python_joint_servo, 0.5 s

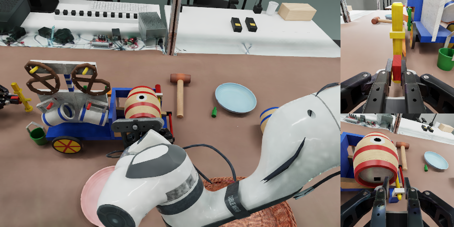R joints 74 48 13 -74 -72 91 109, 310 136 199, 86 -25 -44, -14 -95 26, 29. L joints 37 58 0 -82 -56 78 149, 541 650 77, 4 -98 -19, -100 -5 0, 12. Camera -107 182 745, 65 -14 -75, -9 -99 10
right.servo_j([1.300, 0.844, 0.218, -1.294, -1.261, 1.591, 1.909])
right.gripper.move(0.029)
left.servo_j([0.638, 1.008, 0.002, -1.435, -0.970, 1.357, 2.599])
left.gripper.move(0.012)

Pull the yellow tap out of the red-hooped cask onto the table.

right.servo_j([1.300, 0.843, 0.218, -1.295, -1.261, 1.591, 1.909])
left.servo_j([0.663, 1.071, -0.021, -1.380, -0.933, 1.357, 2.626])
left.gripper.move(0.000)
